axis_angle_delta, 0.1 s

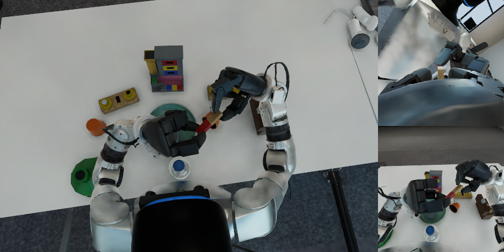R 218 -96 280, -75 63 -19, 32 60 73, 22, tips -23 66 121, -22 102 121, -53 48 55. L 187 -54 257, 14 -94 -30, -76 -29 58, 20, tips 23 67 120, 28 105 118, 58 47 55. Camera 61 -17 725, 29 -3 -96, -10 -100 0

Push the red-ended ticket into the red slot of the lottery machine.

right position: 0.2 -0.1 0.0; gripper: 3.0; index: 0.0 0.0 0.0; middle: 0.0 0.0 0.0
left gripper: 0.0; thumb: 0.0 0.0 0.0; index: 0.0 0.0 0.0
